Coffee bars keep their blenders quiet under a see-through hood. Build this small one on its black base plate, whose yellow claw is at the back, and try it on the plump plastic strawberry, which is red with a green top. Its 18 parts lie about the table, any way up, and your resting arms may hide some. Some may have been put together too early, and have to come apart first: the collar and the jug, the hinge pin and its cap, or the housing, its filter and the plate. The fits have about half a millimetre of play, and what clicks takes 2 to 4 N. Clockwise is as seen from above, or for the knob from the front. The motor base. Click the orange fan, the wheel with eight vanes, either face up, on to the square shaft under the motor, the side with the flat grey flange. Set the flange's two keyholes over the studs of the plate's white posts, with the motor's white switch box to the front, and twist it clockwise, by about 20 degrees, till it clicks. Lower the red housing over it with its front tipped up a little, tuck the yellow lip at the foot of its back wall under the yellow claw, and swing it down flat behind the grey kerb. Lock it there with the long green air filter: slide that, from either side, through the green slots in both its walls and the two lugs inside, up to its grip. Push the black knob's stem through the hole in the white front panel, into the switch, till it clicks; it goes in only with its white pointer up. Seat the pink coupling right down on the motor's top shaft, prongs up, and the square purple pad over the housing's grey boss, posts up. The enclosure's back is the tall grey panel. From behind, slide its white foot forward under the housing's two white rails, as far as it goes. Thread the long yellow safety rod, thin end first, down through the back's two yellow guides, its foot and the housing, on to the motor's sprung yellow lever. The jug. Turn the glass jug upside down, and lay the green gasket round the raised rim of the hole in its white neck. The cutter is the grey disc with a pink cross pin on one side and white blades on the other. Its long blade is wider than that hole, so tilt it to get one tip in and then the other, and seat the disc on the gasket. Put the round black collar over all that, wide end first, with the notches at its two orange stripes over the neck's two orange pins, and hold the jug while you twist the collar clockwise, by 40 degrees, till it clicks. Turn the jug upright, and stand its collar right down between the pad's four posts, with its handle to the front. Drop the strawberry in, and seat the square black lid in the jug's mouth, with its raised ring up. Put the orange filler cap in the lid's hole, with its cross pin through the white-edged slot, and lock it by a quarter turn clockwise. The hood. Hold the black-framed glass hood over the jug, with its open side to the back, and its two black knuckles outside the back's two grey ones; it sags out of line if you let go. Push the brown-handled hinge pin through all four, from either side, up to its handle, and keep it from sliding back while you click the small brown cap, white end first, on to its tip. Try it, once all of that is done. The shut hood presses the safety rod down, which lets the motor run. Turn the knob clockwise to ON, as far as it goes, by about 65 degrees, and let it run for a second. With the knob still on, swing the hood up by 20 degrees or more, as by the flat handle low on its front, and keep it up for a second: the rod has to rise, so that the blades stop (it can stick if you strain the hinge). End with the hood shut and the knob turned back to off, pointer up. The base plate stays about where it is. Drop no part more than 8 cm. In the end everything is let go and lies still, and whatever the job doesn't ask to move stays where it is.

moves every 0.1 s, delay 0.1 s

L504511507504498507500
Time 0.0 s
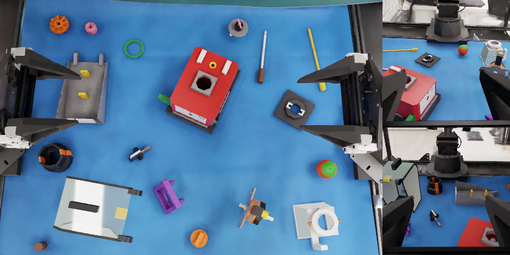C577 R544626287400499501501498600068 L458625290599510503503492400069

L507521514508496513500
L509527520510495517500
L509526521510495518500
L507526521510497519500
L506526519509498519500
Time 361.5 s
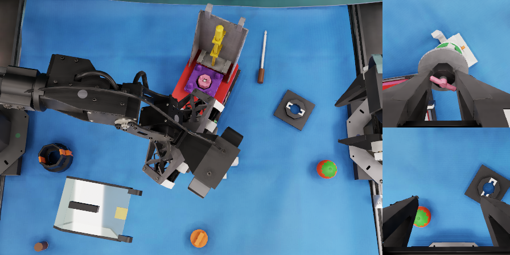C577 R569644284449586500501501600059 L510644271546589492446520418020

L507516497516513509490
L506515498516513509490
L506514499516513509490
L505514499516512509490
L505513500516512509490
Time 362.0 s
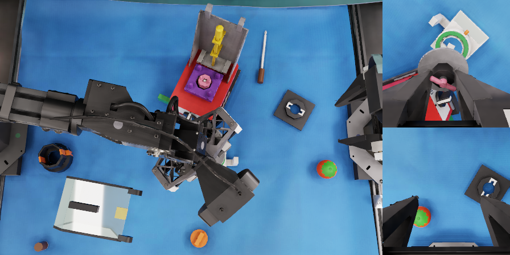C577 R569644284449586500501501600059 L512652271532594507428529436020

L505512501516512509490
L505511501517511510490
L505509501516510509490
L503505500511507506490
L502504500510507506490
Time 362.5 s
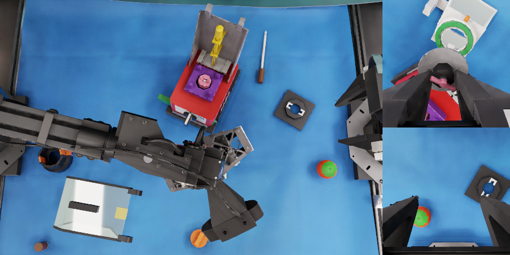C577 R569644284449586500501501600059 L514658272521595525415530456020

L503504501512507507490
L503503501511506506490
L503504500513507507490
L503503500515508509490
L502502500511506507490
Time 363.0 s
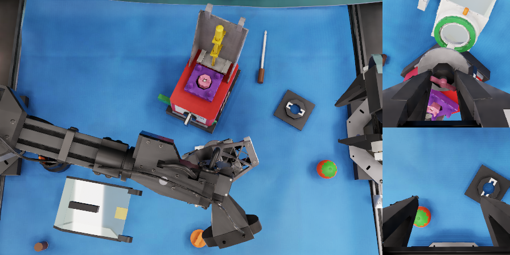C577 R569644284449586500501501600059 L515661273514591539408527470020

L501500499506503503490
L501497499
L501496500
L501497500
L501497499
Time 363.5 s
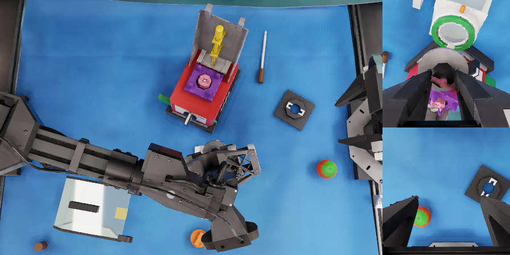C577 R569644284449586500501501600059 L515662273512589544406525475020

L500498499
L500498499
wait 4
L499502498
L499504496
L498505495
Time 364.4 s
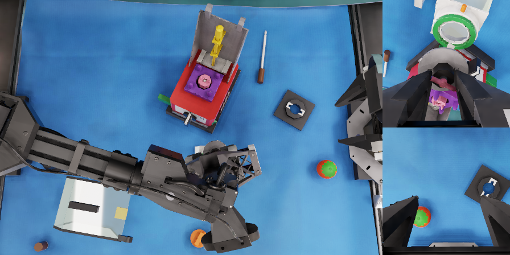C577 R569644284449586500501501600059 L515661272512588545406525476020

L498508495
L497509496
L497510497
L497507499
L497507500
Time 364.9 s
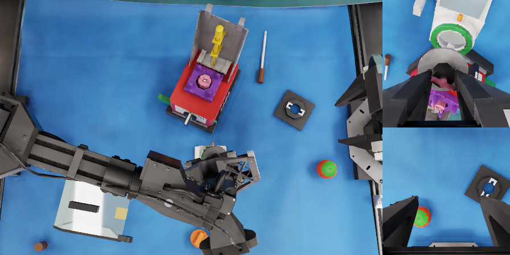C577 R569644284449586500501501600059 L515662270513588545406526477020

L497506501
L498506502
L498505501
L498504502
L498503501
L499502501
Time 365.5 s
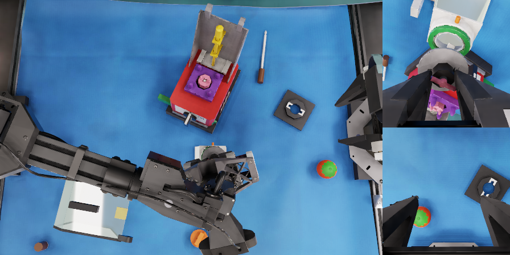C577 R569644284449586500501501600059 L514663270513588545406525476020

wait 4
L500502500
L500504500
L500505500
L500506500
L500506500
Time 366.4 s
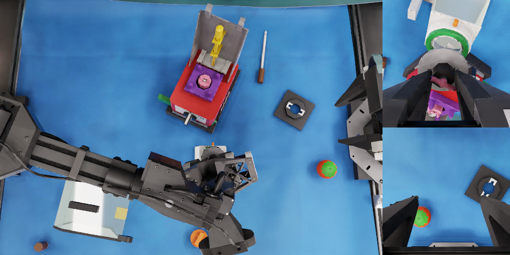C577 R569644284449586500501501600059 L514665270512589545406525476020

L500505500
L500506500
L501505500
L501503501
hold
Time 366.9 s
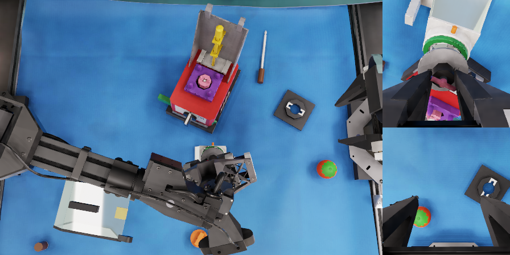C577 R569644284449586500501501600059 L514667270512589545406525476020

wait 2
L499501499
L499501498
L499502498
L499502497
L499502496
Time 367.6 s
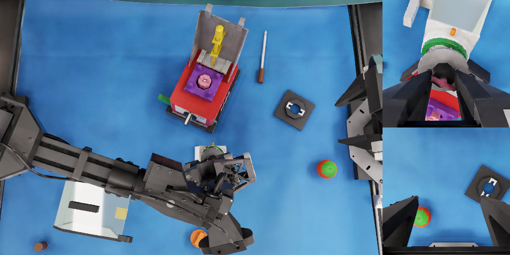C577 R569644284449586500501501600059 L514668270512589545406525476020

L499501496
L499501496
L499502496
L499502496
L499501496
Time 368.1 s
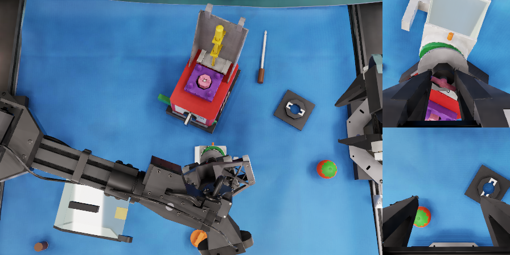C577 R569644284449586500501501600059 L514669269512589545406525476020

L500501497
L500501498
hold
hold
hold
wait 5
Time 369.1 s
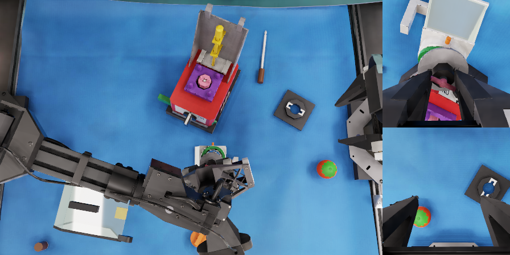C577 R569644284449586500501501600059 L514669268512589545406525476020

L501497500498500499490
L502494499497500499490
L503491499496500499490
L503489501497500498490
L504489502496500498490
L504489503495500499490
L504489504494500499490
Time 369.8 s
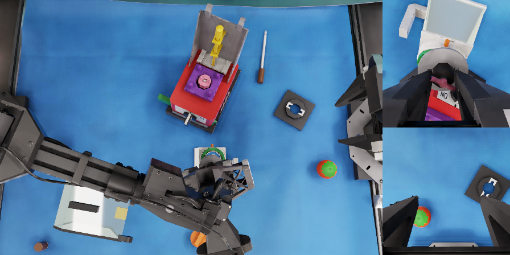C577 R569644284449586500501501600059 L514670267511590542406523476019

L504489504494500499490
L505489505494500498490
L505488505493500498490
L504488505493499498490
L504489505494499499490
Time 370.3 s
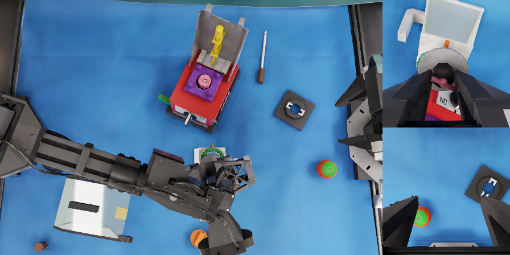C577 R569644284449586500501501600059 L514670268509593535405519475019

L504489504494500499490
L504489504494500499490
L503492505495499499490
L502494505496499500490
L501497506496499500490
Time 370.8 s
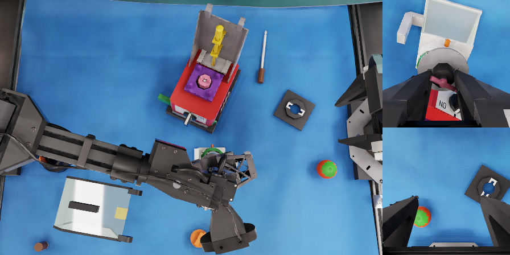C577 R569644284449586500501501600059 L514670268508595529405516474019

L501498506497499500490
L501497505
L501496505
L501497505
L501497505
L501497505
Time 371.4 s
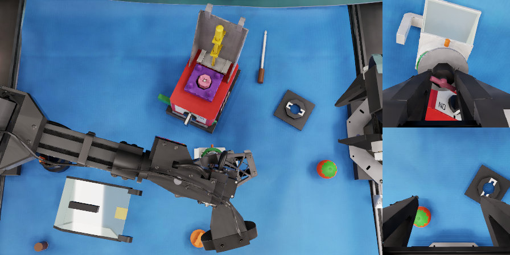C577 R569644284449586500501501600059 L514670268507596528405515473019

L501497505
L501497504
L501497503
L501497501
L500497499
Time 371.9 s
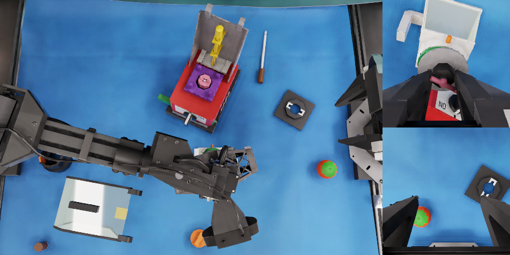C577 R569644284449586500501501600059 L514670270506596527405514472019

L500497498
L500497498
L500498498
L500499498
L500500498
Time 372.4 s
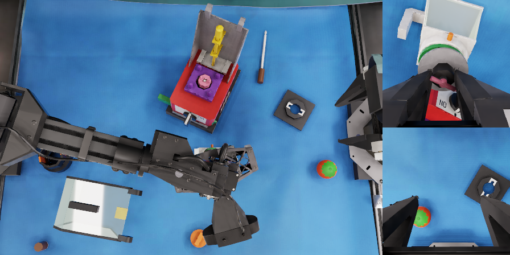C577 R569644284449586500501501600059 L514670270507596527405514472019

L500500498
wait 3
L500503499498500502490
L500506498496500503490
L500505499497500502490
L501506501497499502490
L501506503496498502490
L501506504495498502490
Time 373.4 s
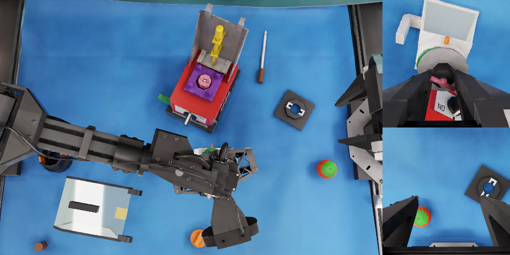C577 R569644284449586500501501600059 L514670269506597523405512472019

L502506504495498502490
L502506504495498502490
L502506504495499503490
L502506504495499503490
L502507504495499503490
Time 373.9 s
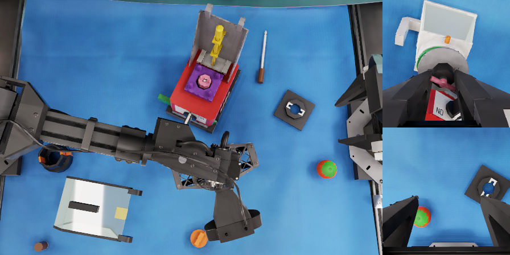C577 R569644284449586500501501600059 L514670269504599516405508471019

L502509505495499503490
L502510505495499503490
L502510506494499503490
L501510506494499503490
L502508506495498502490
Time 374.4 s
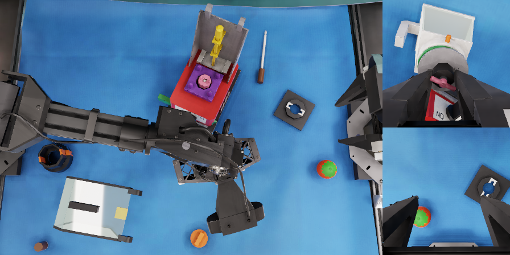C577 R569644284449586500501501600059 L514670270502600508405504470019

L502505506495498502490
L502505505497499502490
L502505503
L501506503
L501507502
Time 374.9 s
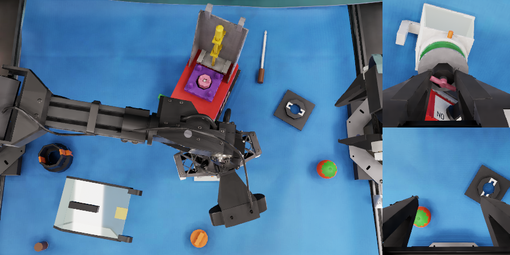C577 R569644284449586500501501600059 L515669271501600504405502470019

L501507502
L501507502
L501506503
L501504503
L500502501
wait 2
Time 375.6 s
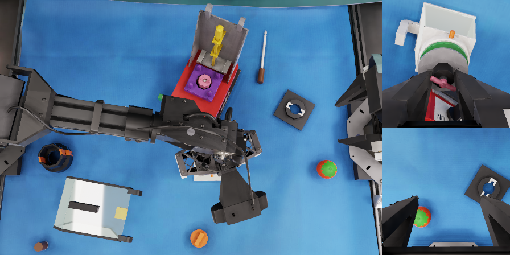C577 R569644284449586500501501600059 L515671272500600504405501469019

hold
L499502500
L499503499500499500490
L499503499
L498503499
L497502499
L498502499
L498501499
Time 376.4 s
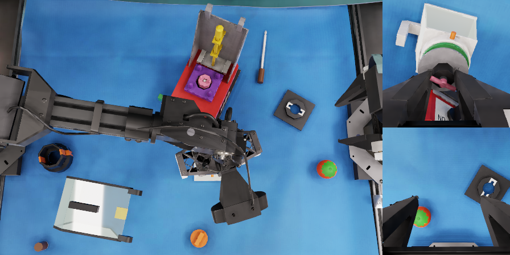C577 R569644284449586500501501600059 L515671272501600504405502469019

L498501499
L498501499
hold
L499501499
L500502499
L500503499
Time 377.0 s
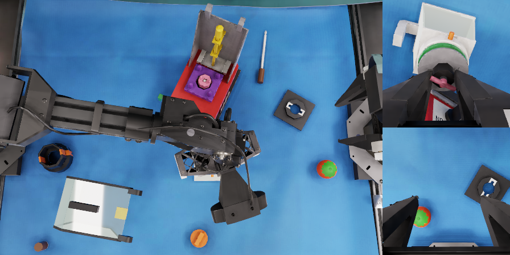C577 R569644284449586500501501600059 L514672272500600504405501468020

L500504500
L500503499
hold
L500500500
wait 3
L500500500500500500514
L500500500500500500512
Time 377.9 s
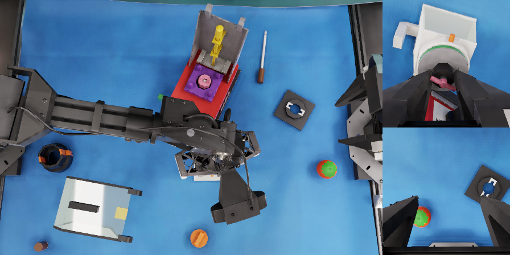C577 R569644284449586500501501600059 L515672272500600503405501468020

L500500500500500500510
hold
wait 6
L500480500
L500460500
L490450498500494499537
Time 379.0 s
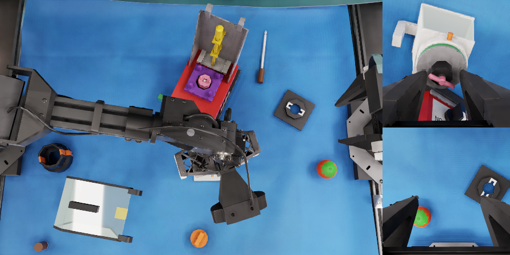C577 R569644284449586500501501600059 L514670272499600504405500468030

L480446496500488498537
L471453495500485497524
L465464494500484498505
L468475494500487499500
L466480494500487499500
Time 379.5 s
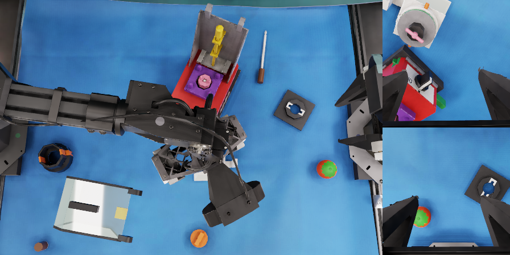C577 R569644284449586500501501600059 L504653271498600504414500449067

L464482495500485499500
L466484496500486498500
L465486497500487498500
L462488498500486499500
L463490498500487499500
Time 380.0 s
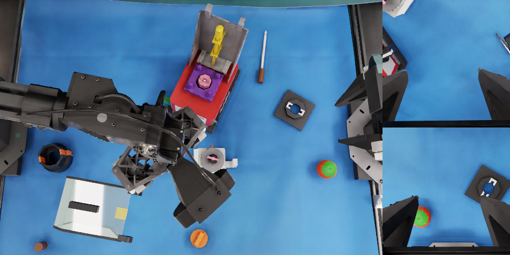C577 R569644284449586500501501600059 L489646270498600503428501430067

L462493499500487499500
L461496500500486500500
L461498500500486500500
L461501501500486500500
L460503501501486500500
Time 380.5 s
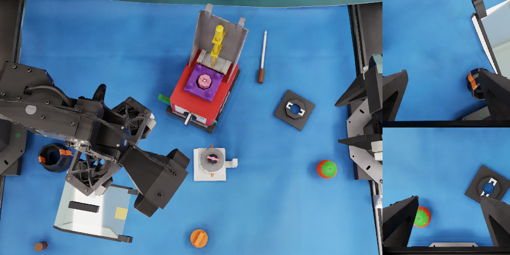C577 R569644284449586500501501600059 L471643270498600502447501415067

L461504502501487500500
L461507502500487500500
L461510504500486500500
L460512504501486501500
L475509502501492501500
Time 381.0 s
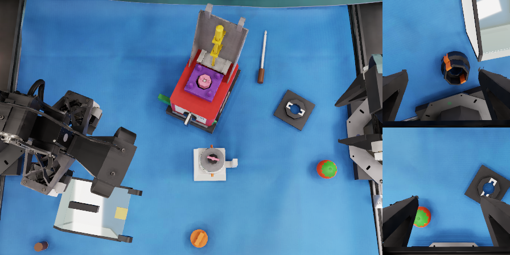C577 R569644284449586500501501600059 L453644272499600501468501405067

L476513502501492502500
L471517504501488501500
L466519505501487501500
L469526504501486501500
L472533504501484502500
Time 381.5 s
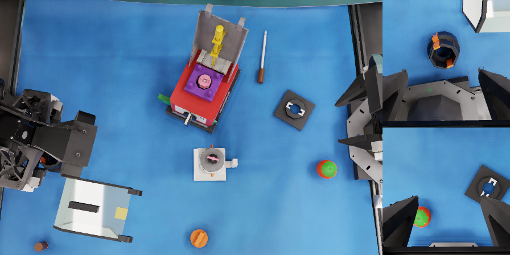C577 R569644284449586500501501600059 L439648274499600501487501401067

L480530503501487502500
L484532503501486502500
L487534502502486502500
L489533502502488503500
L491529502501490503500
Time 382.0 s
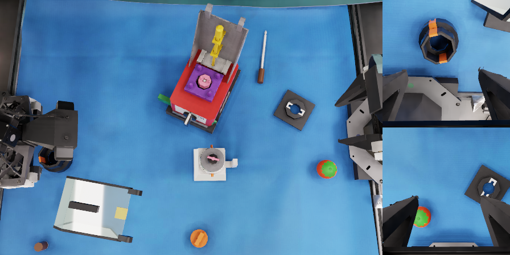C577 R569644284449586500501501600059 L431660275499600500511500401067

L493524502501492502500
L494521502501493502500
L495518502501494502500
L495515501502496503500
L496513501502496502500
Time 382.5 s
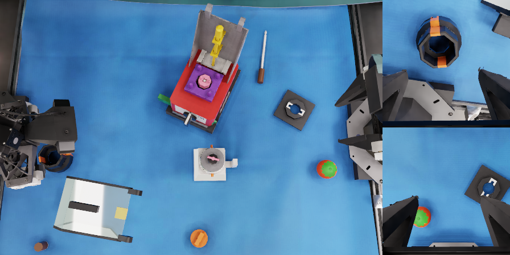C577 R569644284449586500501501600059 L428668275499600499523500403067

L495513501502497503500
L495514502502497503500
L495514502501497503500
L496512502501498502500
L497509502502498502500
